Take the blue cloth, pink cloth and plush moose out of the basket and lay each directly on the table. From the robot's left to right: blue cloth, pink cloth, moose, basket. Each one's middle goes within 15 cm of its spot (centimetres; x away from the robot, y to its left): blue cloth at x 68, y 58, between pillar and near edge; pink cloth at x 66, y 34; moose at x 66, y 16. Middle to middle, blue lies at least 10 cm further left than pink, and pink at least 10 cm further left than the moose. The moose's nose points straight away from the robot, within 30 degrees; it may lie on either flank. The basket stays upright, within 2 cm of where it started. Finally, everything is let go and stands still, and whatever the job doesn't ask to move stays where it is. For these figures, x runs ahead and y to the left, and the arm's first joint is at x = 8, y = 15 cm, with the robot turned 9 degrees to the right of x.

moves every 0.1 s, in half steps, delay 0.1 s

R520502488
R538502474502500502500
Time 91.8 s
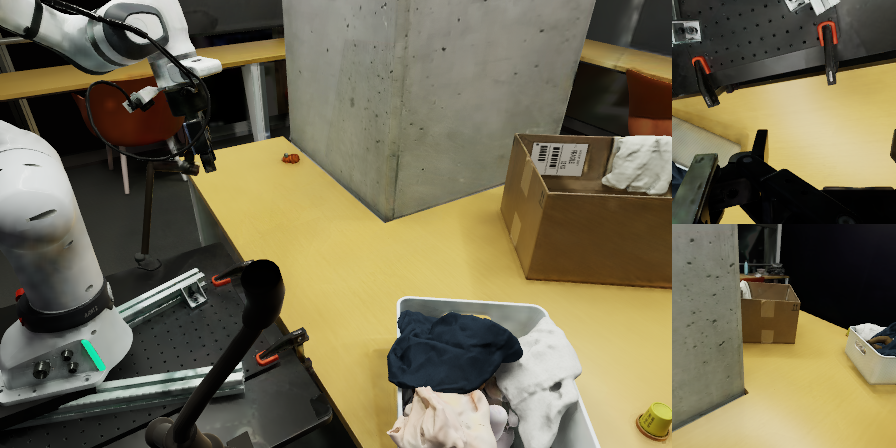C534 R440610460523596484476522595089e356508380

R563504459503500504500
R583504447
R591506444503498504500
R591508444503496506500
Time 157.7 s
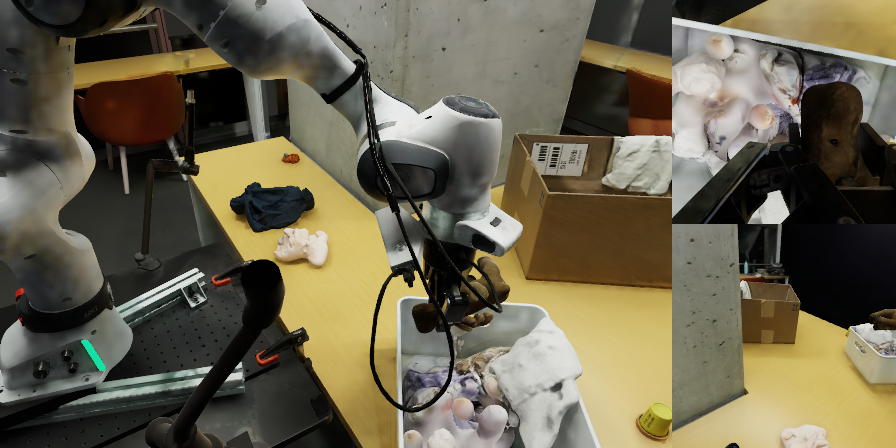C534 R544637382501600501491499600046e439514388

R494502499
hold
hold
hold
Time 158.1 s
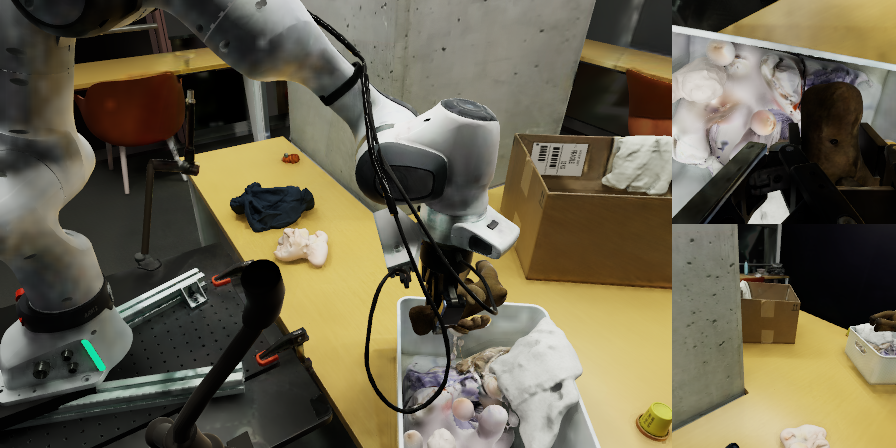C534 R543638382500600500492500600046e439514388

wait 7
R500500508500492500490
R497498515500484500490
R495498527500470500490
R493498536500456500490
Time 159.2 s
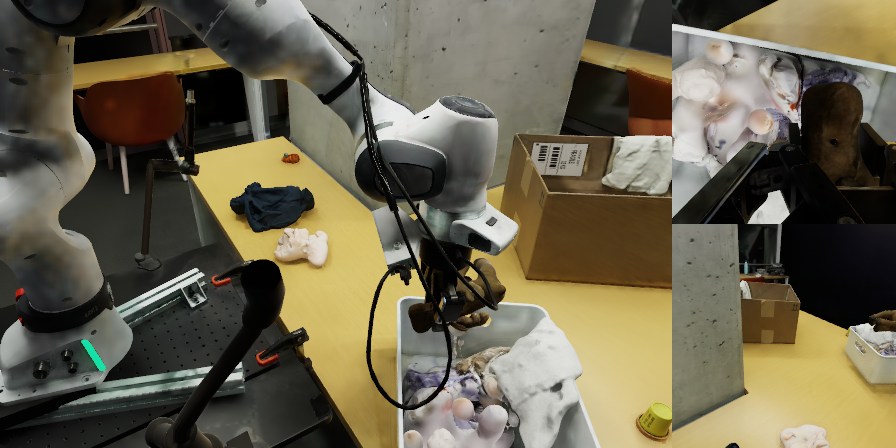C534 R543638383500600500489500599046e439513388

R492496540500448500490
R492496542502444500490
R492496544502442500490
R492496542502440500490
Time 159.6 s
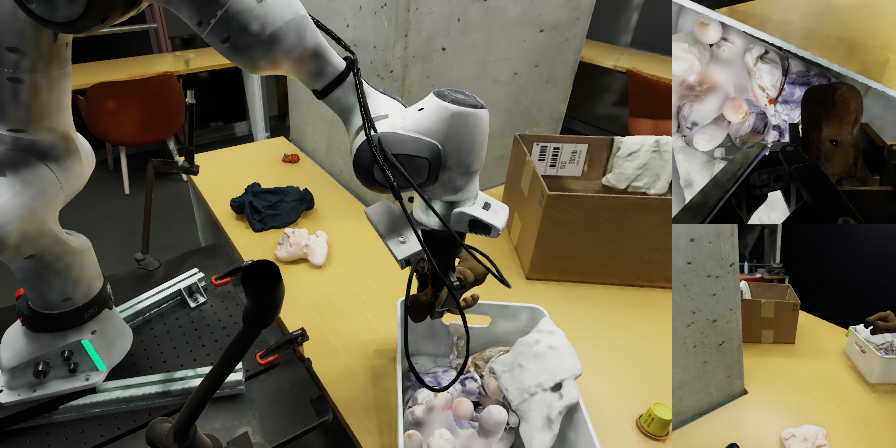C534 R541637390500600499467500594046e438513389

R492496542500440500490
R492498540500440500490
R492498540502440500490
R492498540502440500490
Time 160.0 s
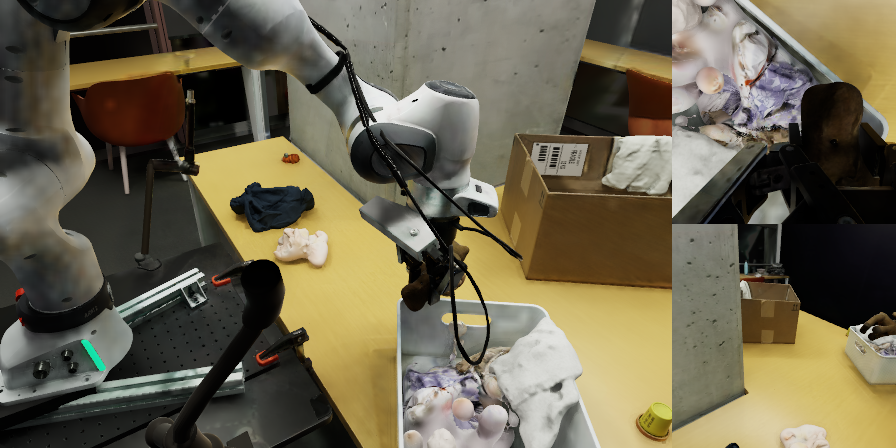C534 R540637398500600499442500581046e437512390

R493498540502440500490
R493498540502440500490
R493498540502440500490
R493500540502440500490
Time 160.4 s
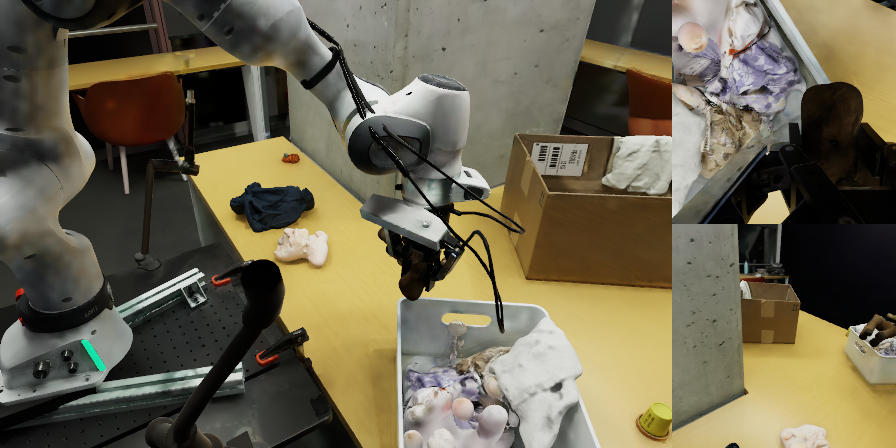C534 R538637405499600499421500562046e436512391

R493500540502440500490
R493500540502440500490
R493500538502440500490
R493500538502440500490
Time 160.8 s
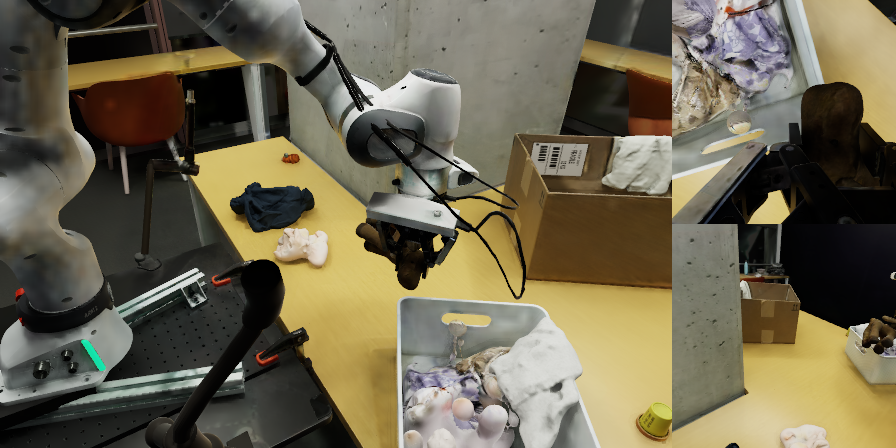C534 R537637412499600499407500537046e436511392

R493500538502440500490
R495500538502440500490
R493502546502440500490
R492504553500440500490
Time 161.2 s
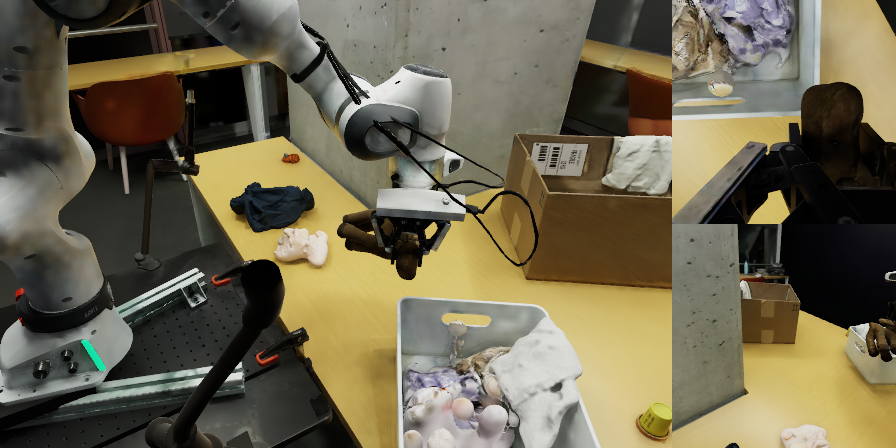C534 R535637419499600499400499509046e436511393

R490506563498440498490
R489508569496440499490
R488512576496442499490
R489514580496442499490
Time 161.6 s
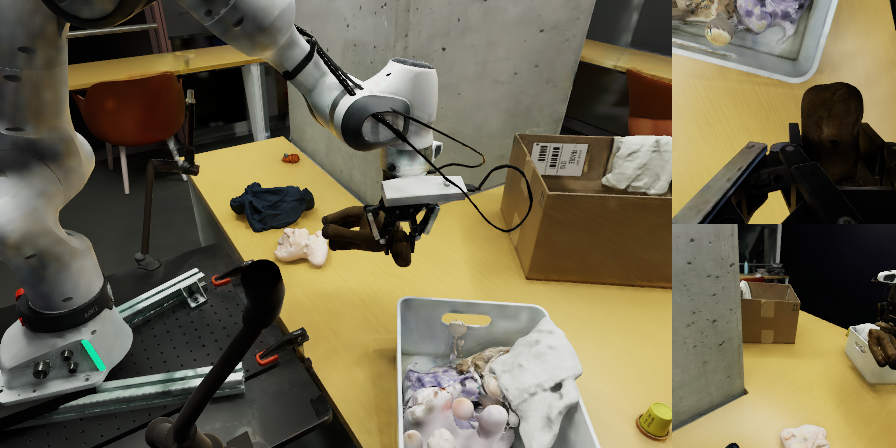C534 R532637429501600496402500480046e436511395

R489518580496442499490
R491520579496440501490
R491524581496440501490
R493526581498442500490
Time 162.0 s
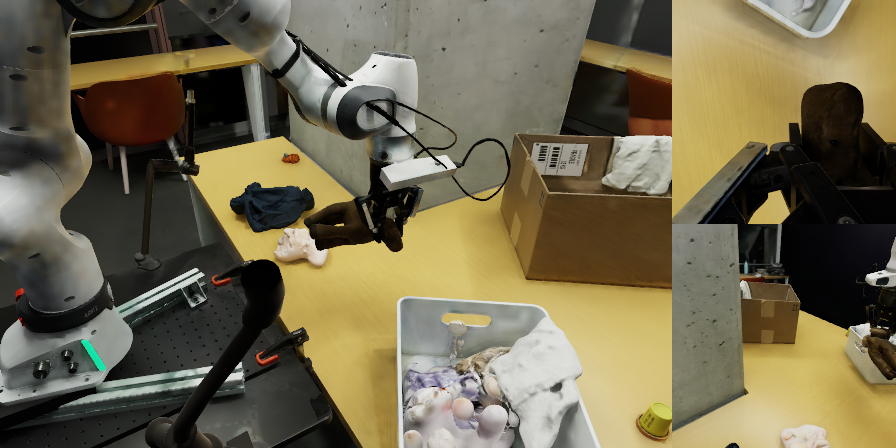C534 R529638441503600492411499454046e436512398

R496526582498442500490
R498526584498442500490
R501526587498442500490
R503526591498440500490
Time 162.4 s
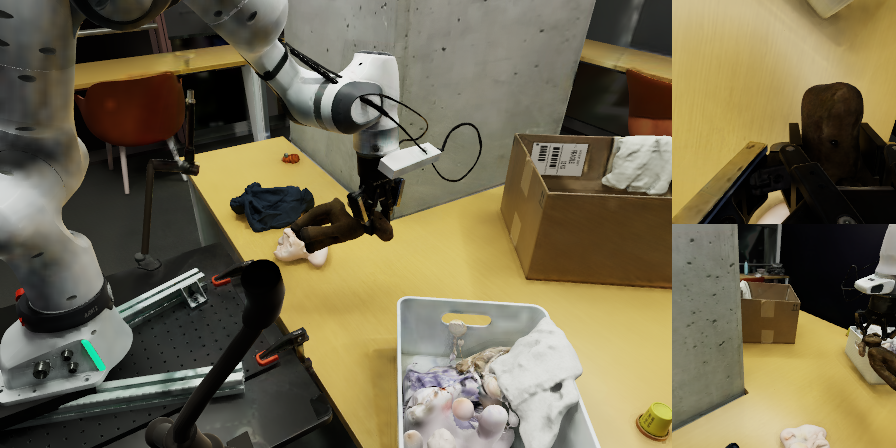C534 R524640451505599489428496431046e436513402

R504526593498440500490
R504528593498442500490
R502528595498442500490
R501530600498442500490
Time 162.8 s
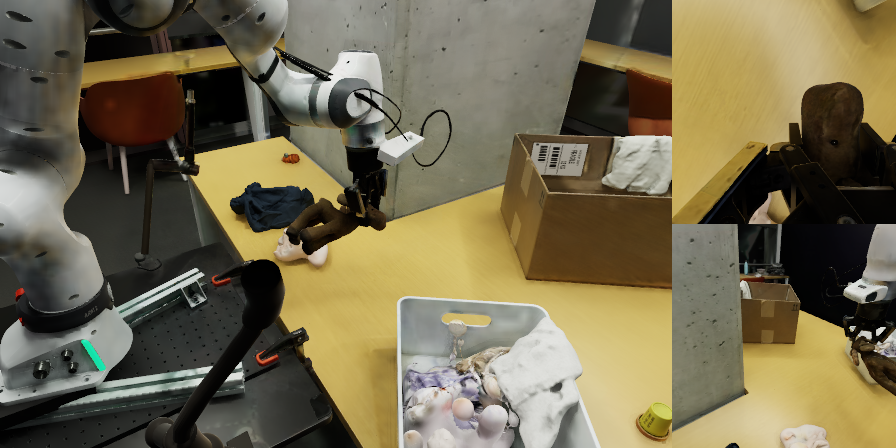C534 R521642463510599487450493414046e438515405

R501534600498442502490
R501538600498442502490
R504542593498442502490
R505546589496442503490
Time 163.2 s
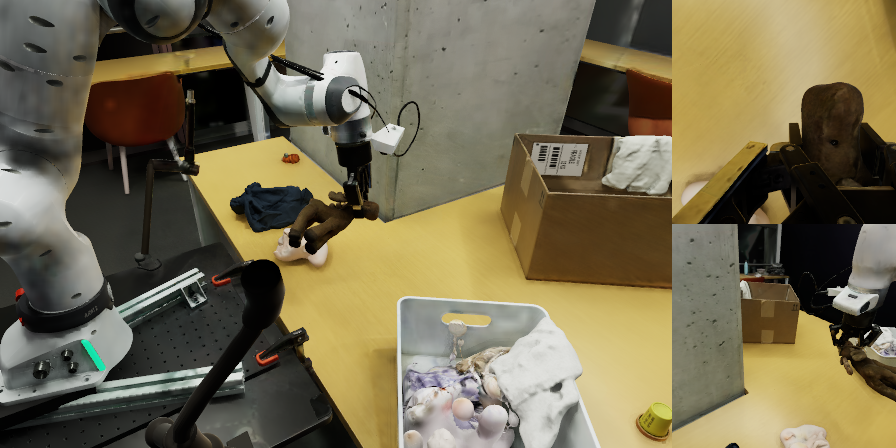C534 R518645476515598486476490403046e441518410

R508552582496442503490
R509556576496442503490
R512572571494446501490
R515588566490448500490
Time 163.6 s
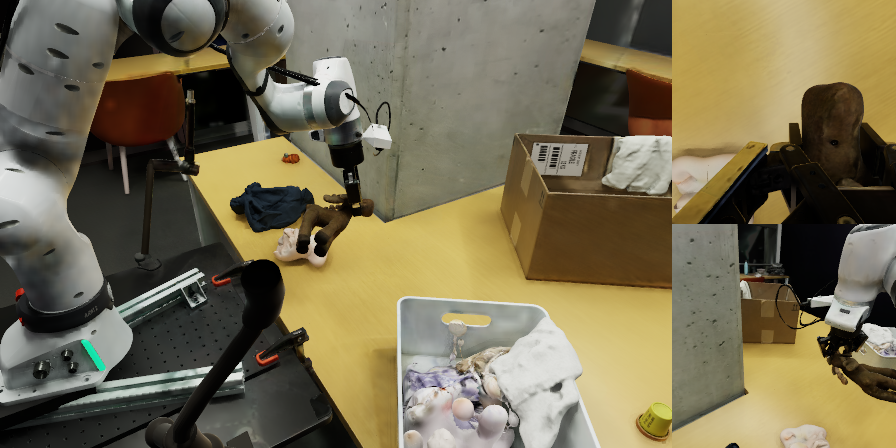C534 R516650485519597486503485401046e444522414

R517580556492460500490
R521592545491464498490
R527600534491466498490
R530610529489464496490
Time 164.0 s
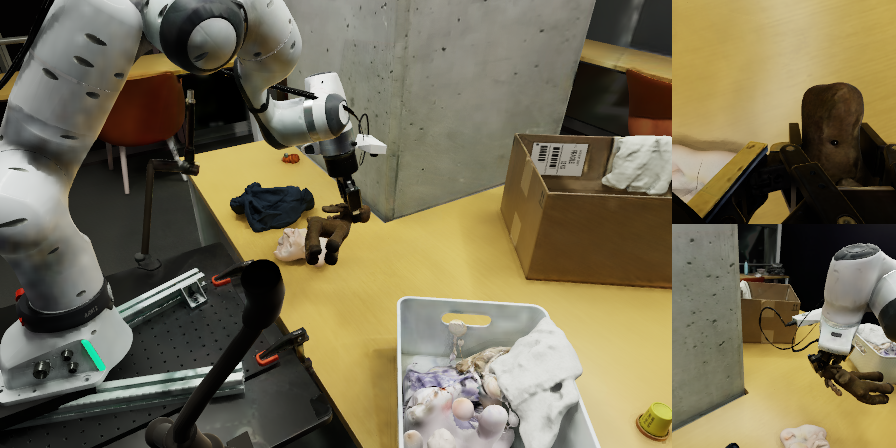C534 R515660491524596484522478405046e449529419

R527618525491470498490
R523620526494476499490
R521614524498482500490
R521598522500486500490
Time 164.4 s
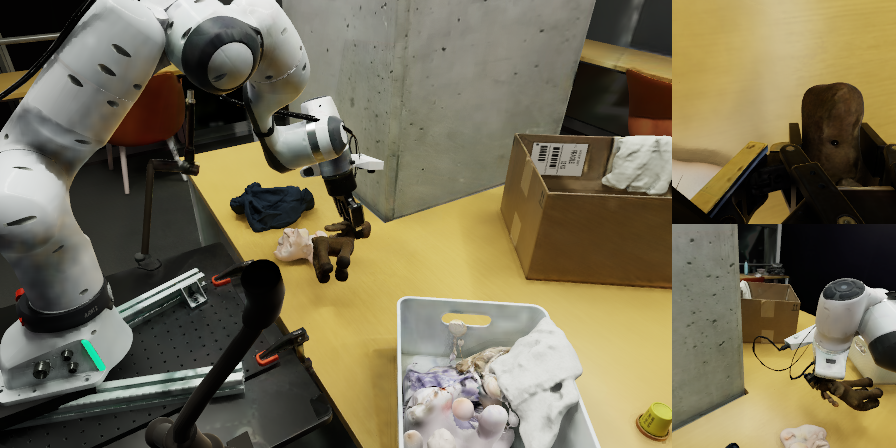C534 R516674492529594481534472410045e452537425

R522584520500490502490
R520572517
R518564517
R517558515
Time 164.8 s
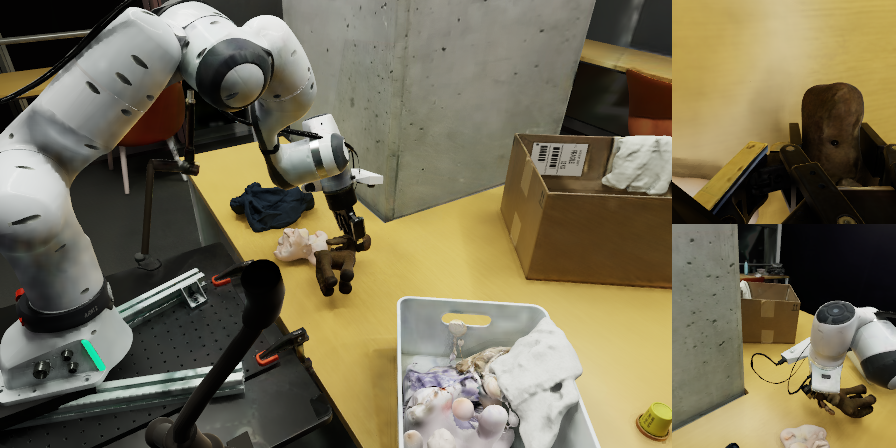C534 R517684493529594481537471412045e455544428

R515552515
R513548514
R512546512
R512546512
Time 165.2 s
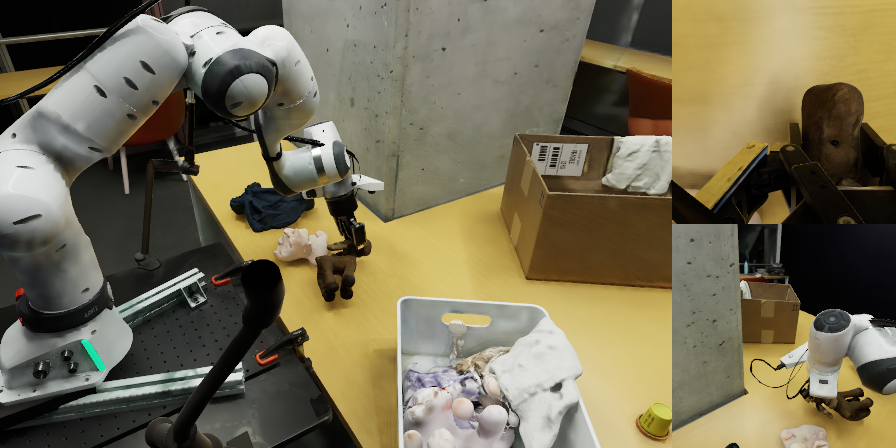C534 R517688494529594481538471412045e456548429

R512546512
R511542512
R510536510
R510530510
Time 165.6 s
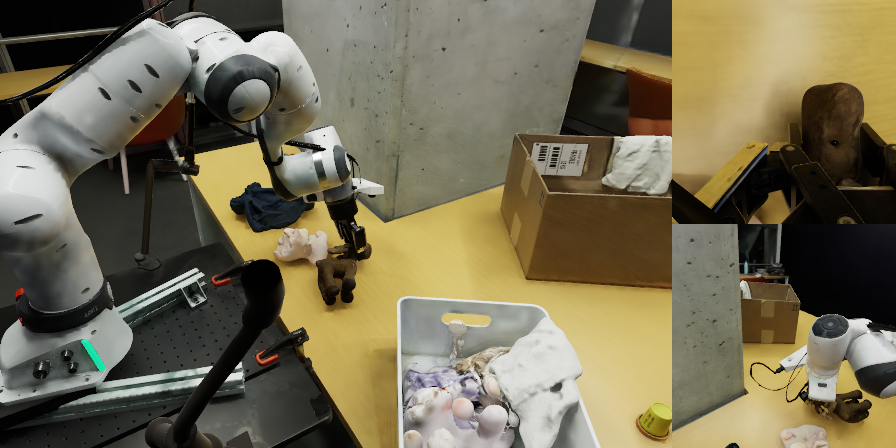C534 R517691494529594481538471412045e457550430

R510526510
R510524510
R510524510
R507522507
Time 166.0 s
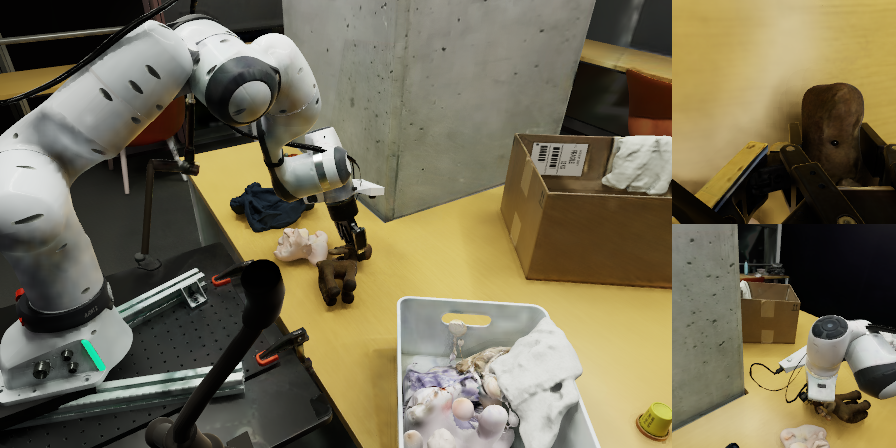C534 R518692494529594482538471412045e457551430

R505518505
R503510504
hold
hold
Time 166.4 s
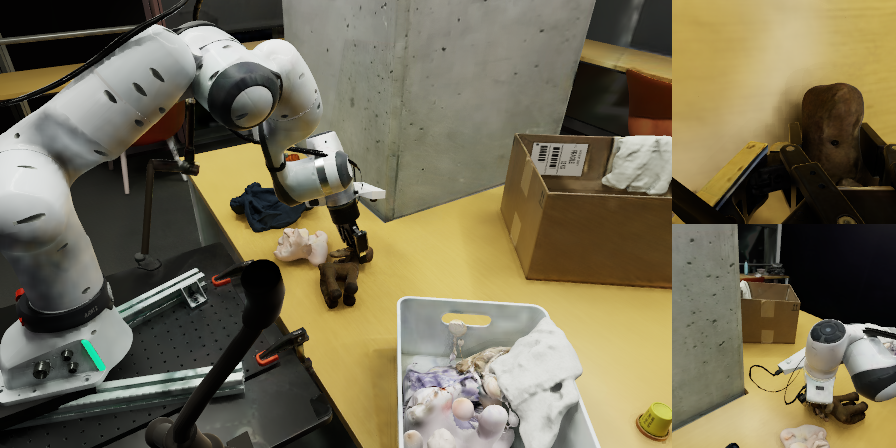C534 R519694495529594483538472412045e457553431

hold
hold
hold
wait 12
R498500498500500500526
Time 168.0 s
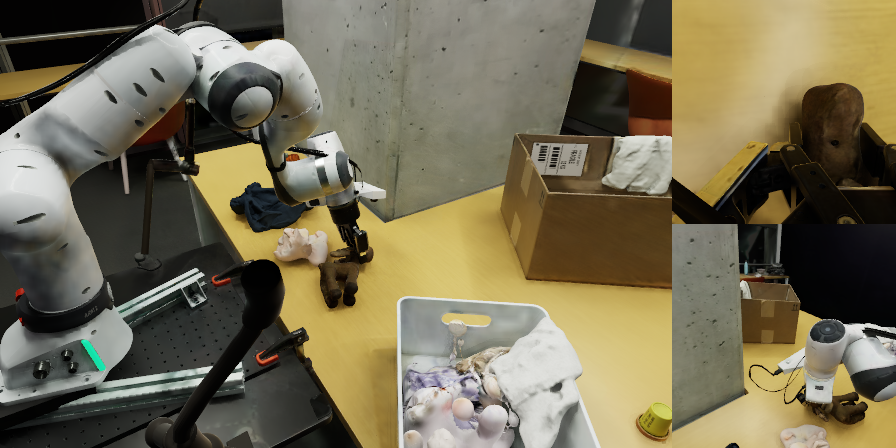C534 R519694495529594483538472412045e458553431

R498500498500500500526
R498500498500500500526
R500498498500500500519
R502492500500500498510
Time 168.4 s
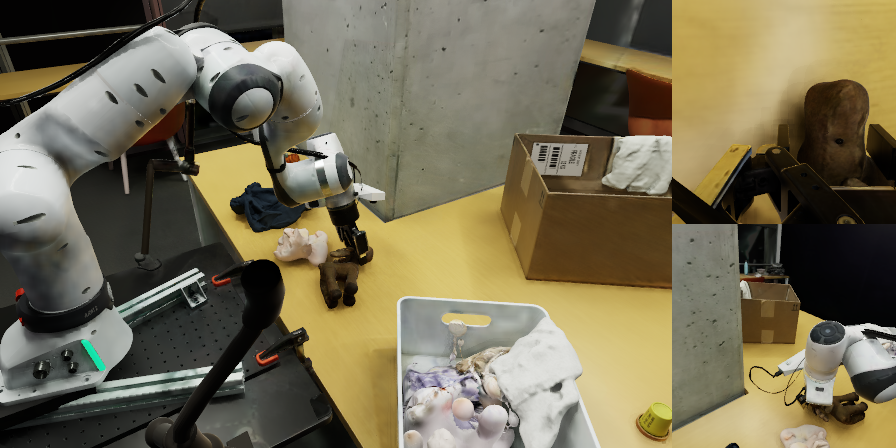C534 R518695495528594483539472412065e458553431

R504488501
R504488501
R506488501
R504490499
R504492499
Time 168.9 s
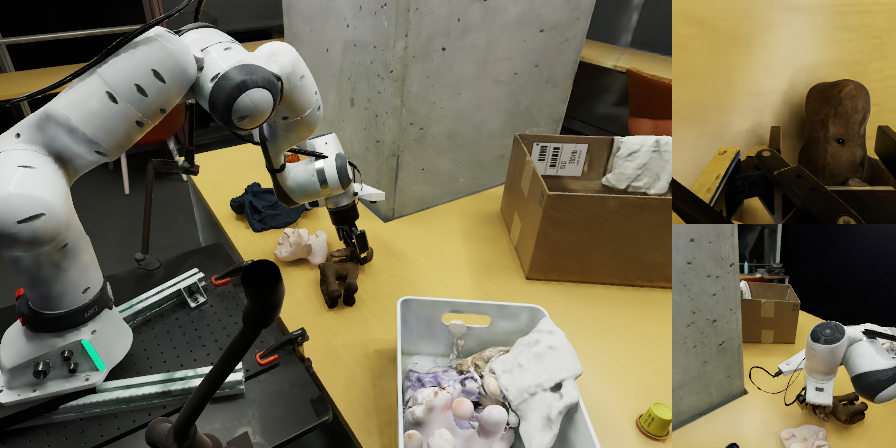C534 R518695495528594483539473412071e458553431

R502494498
hold
R499500496
R499500496
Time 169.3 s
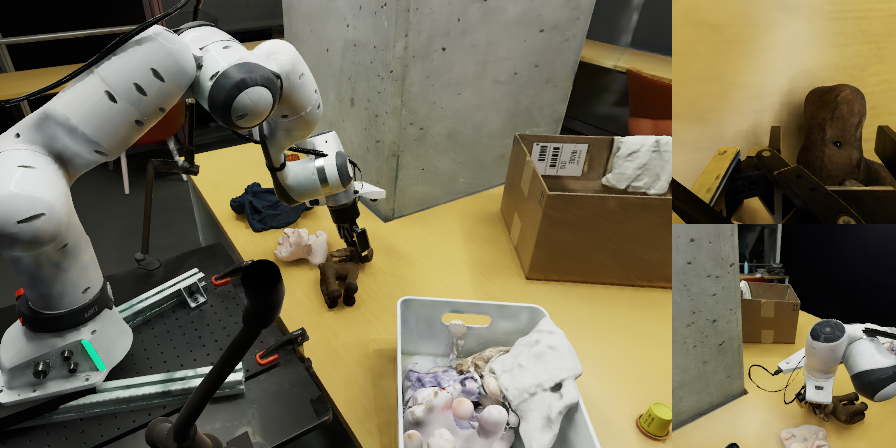C534 R519694495529594483539472412071e457553431

R499500496
R497500496
R497500496
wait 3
R496478503500502500518
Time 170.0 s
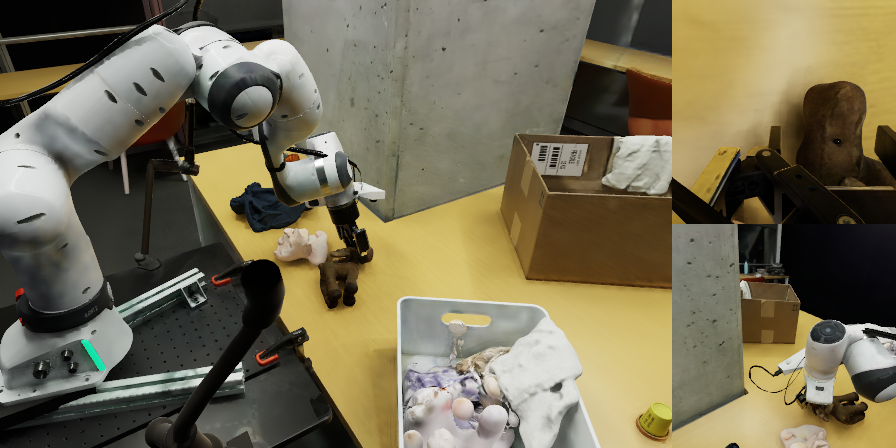C534 R518694495529594483539472412071e457553431

R489458506500502500518
R478424512500502500515
R467396519500502500506
R457370521
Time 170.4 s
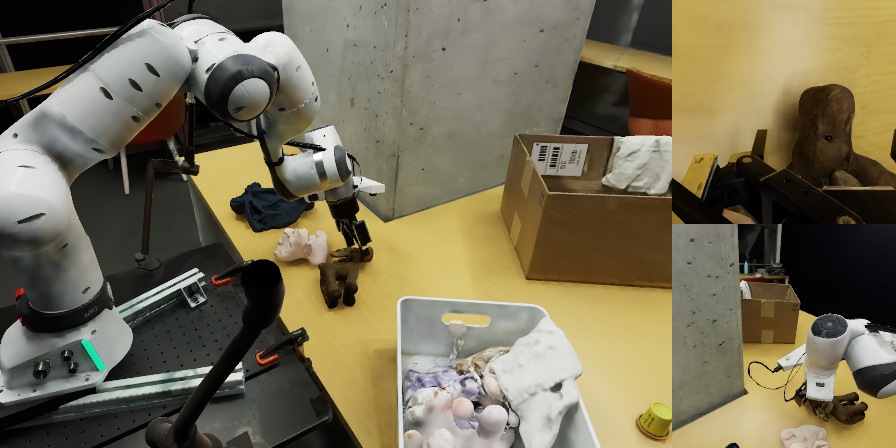C534 R518689496530594483539472412089e456549431

R454358517
R455352511
R458352504499500506500
R465362499500498508500
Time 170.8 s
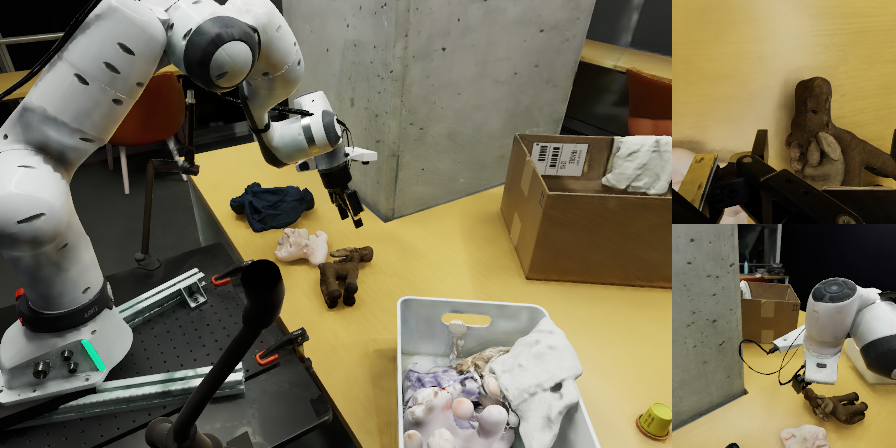C534 R514668501532593483536471411089e449536428

R473372495500498508500
R482416491500498508500
R486456492499498506500
R489488494500496508500
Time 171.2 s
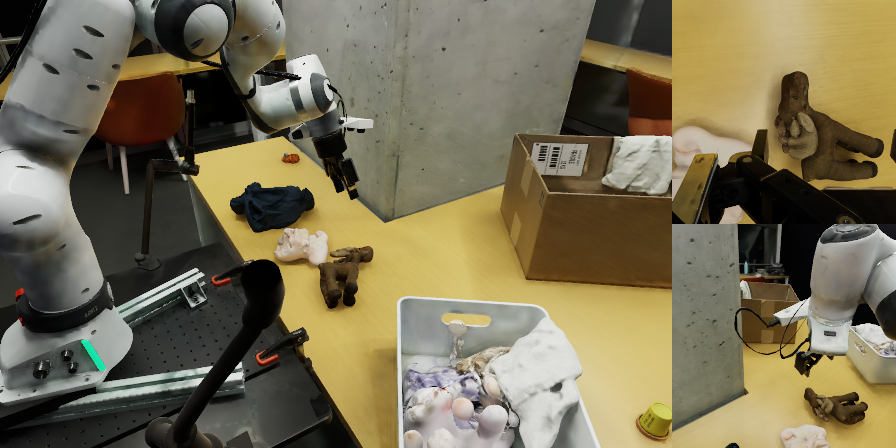C534 R511650501532593482536471411089e442525424

R489506498500496508500
R492506500502496510500
R496504503502498508500
R499502504503498507500
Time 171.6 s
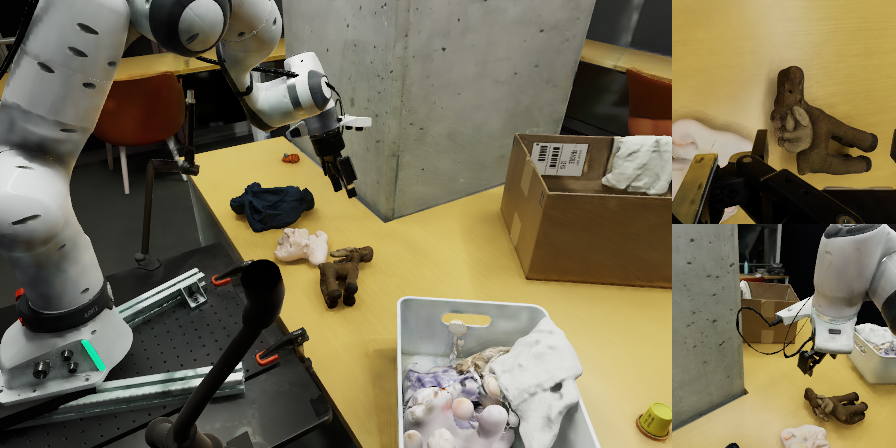C534 R510649500531593482537471412089e442524423

R501502506
R499502506
R500504508
R500504508
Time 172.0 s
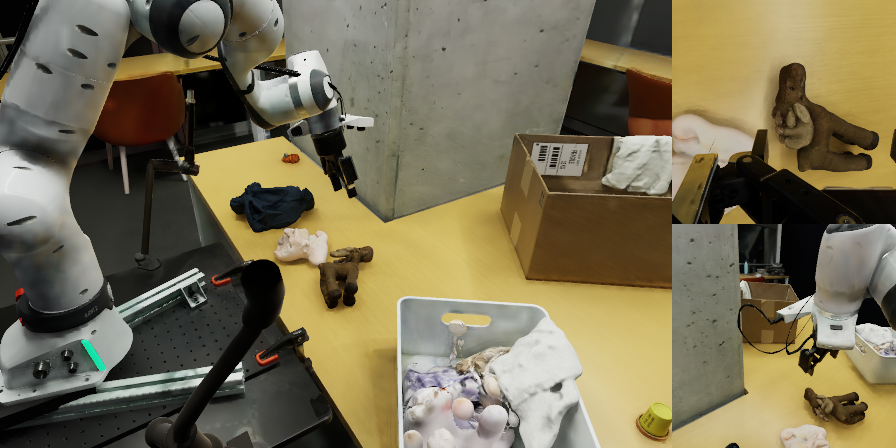C534 R509649500529594483538472412089e442524422

R501504506
R505504505
R505502505
R507500505
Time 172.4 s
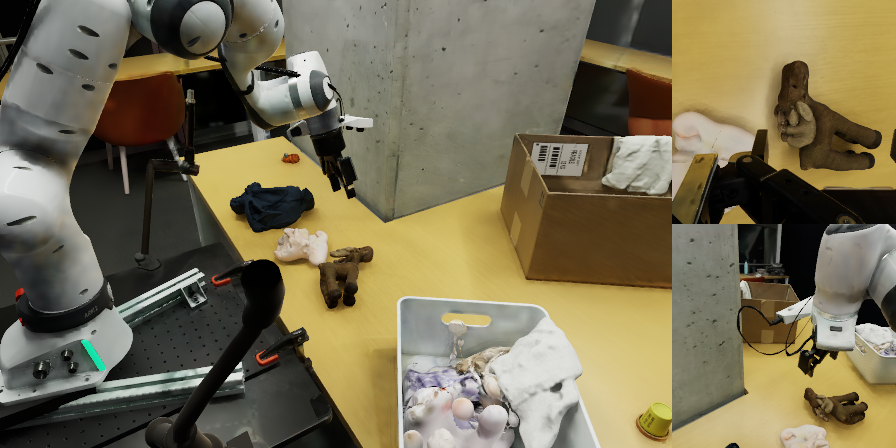C534 R509649500528594483539473412089e443524422

R505500503
R504500501
hold
hold
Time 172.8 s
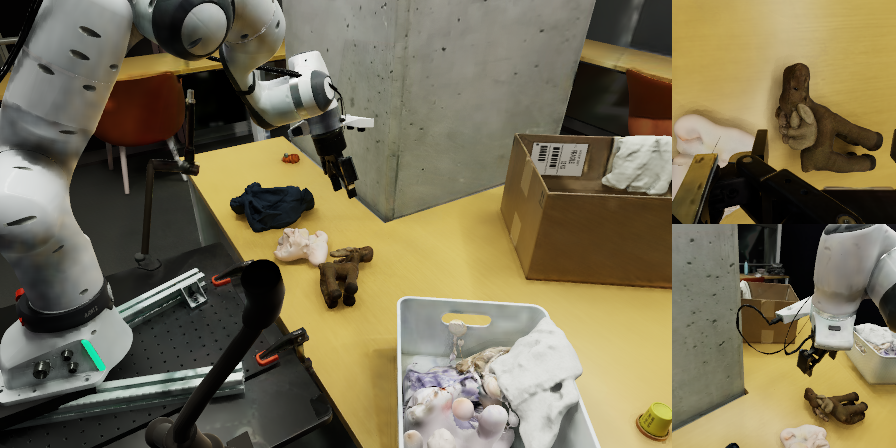C534 R509649501528594483538473412089e443525422

hold
hold
hold
hold
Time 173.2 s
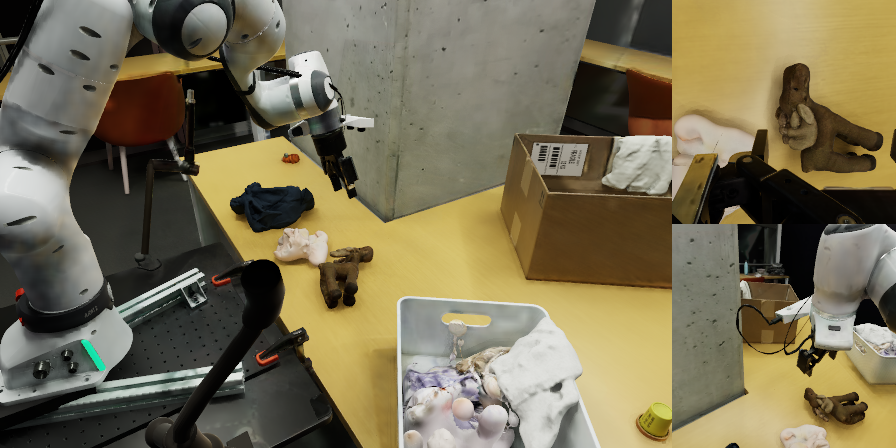C534 R510649501528594483538473412089e443525422

hold
hold
hold
hold
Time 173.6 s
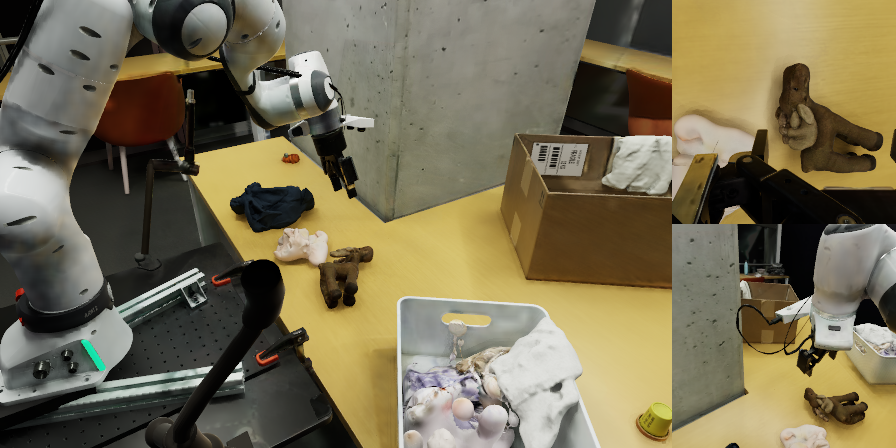C534 R510649501528594483538473412089e443525422

hold
hold
hold
hold
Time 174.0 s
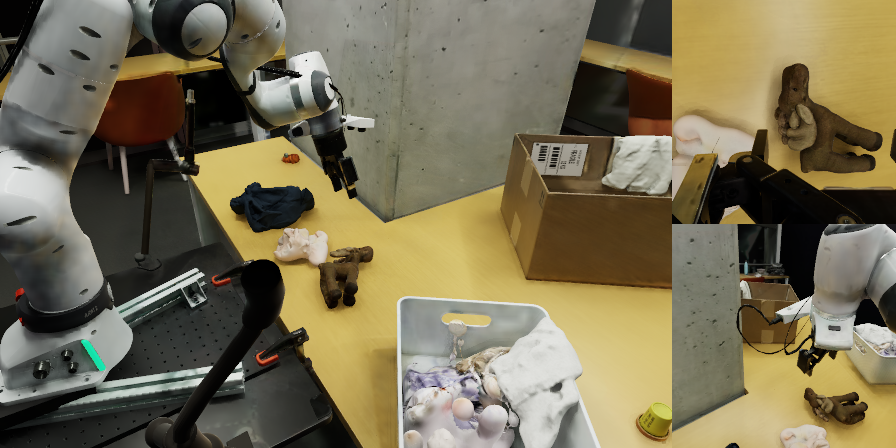C534 R510649501528594483538473412089e443525422

done
